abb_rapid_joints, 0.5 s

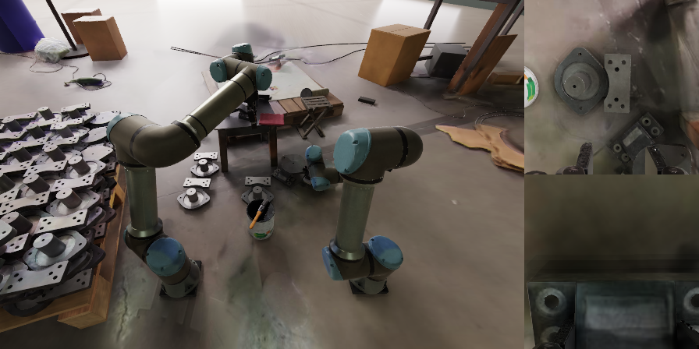R joints 97 -72 128 -165 -107 40, 517 -268 49, 34 -25 -91, 59 81 0, 74. L joints 53 -71 59 -78 -100 55, 545 75 401, -11 -13 -99, 99 -4 -10, 42. Camera -340 57 954, 71 -1 -71, -2 -100 0
T_ROB_R: MoveAbsJ [96.5,-72.0,127.6,-164.9,-107.1,40.2], vmax, fine, tool0;
T_ROB_R: g_MoveTo 74.4;
T_ROB_L: MoveAbsJ [53.0,-71.1,58.7,-77.6,-100.2,55.2], vmax, fine, tool0;
T_ROB_L: g_MoveTo 41.8;

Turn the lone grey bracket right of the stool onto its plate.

T_ROB_R: MoveAbsJ [88.6,-75.2,134.9,-174.5,-96.6,13.6], vmax, fine, tool0;
T_ROB_R: g_MoveTo 57.7;
T_ROB_L: g_MoveTo 42.2;
